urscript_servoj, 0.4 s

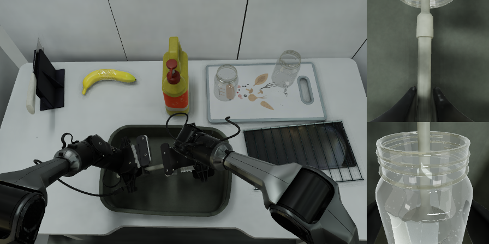R joints 54 123 -89 -17 61 -42, 302 -1 60, 22 -12 -97, 95 23 18, 75. L joints -12 98 -41 -45 33 101, 267 158 43, 11 -41 -90, -97 -24 -1, 15. Camera -5 0 869, 46 6 -89, 3 -100 -5
servoj([0.9349, 2.1481, -1.5600, -0.3007, 1.0620, -0.7372]) # right
rq_move(63) # right
servoj([-0.2164, 1.7076, -0.7093, -0.7877, 0.5743, 1.7710]) # left
rq_move(217) # left

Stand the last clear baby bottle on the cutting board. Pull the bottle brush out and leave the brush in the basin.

servoj([0.9326, 2.1392, -1.5818, -0.2846, 1.0842, -0.7509]) # right
rq_move(114) # right
servoj([-0.2200, 1.6983, -0.7137, -0.7876, 0.5852, 1.7714]) # left
rq_move(255) # left
